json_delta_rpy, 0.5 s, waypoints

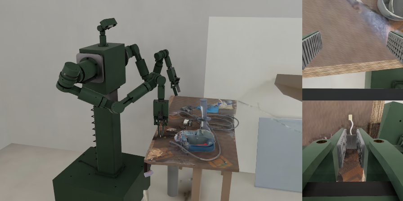R 447 -128 47, 0 0 -100, -98 -21 0, 15. L 405 438 118, 32 0 -95, 4 -100 2, 85. Camera 943 -1678 857, -32 88 -34, 94 34 0

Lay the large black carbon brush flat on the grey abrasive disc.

{"right": {"position": {"x": 18.6, "y": 74.8, "z": -3.4}, "rotation": {"roll": 0.8, "pitch": -3.4, "yaw": 12.7}, "grip": 0.11}}
